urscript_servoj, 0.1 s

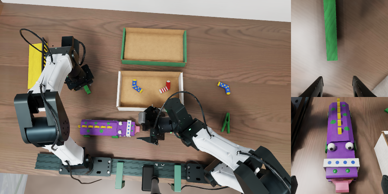R joints 43 79 26 10 -40 -29, 159 42 100, -2 85 -52, 100 0 -3, 90. L joints 7 104 73 -59 3 -25, 320 286 85, 0 -5 -100, 54 -84 4, 33. Camera 10 23 925, 31 1 -95, 6 -100 1
servoj([0.7564, 1.3774, 0.4555, 0.1710, -0.7007, -0.5013]) # right
rq_move(3) # right
servoj([0.1190, 1.8186, 1.2689, -1.0339, 0.0459, -0.4337]) # left
rq_move(162) # left

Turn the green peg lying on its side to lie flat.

servoj([0.7574, 1.3754, 0.4563, 0.1785, -0.6988, -0.5014]) # right
rq_move(1) # right
servoj([0.1168, 1.8660, 1.2739, -0.9998, 0.0008, -0.4443]) # left
